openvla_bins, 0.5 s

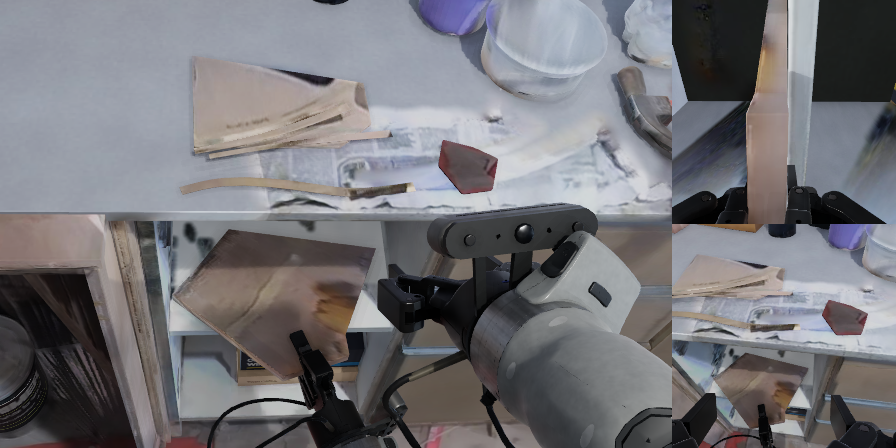R 97 42 729, -22 -26 94, 97 -9 21, 88. L -57 182 1178, -41 -79 45, -12 54 83, 23. Camera 696, 13 -54 -83

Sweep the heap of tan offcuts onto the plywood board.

128 128 128 128 128 128 255 136 144 100 128 128 128 1
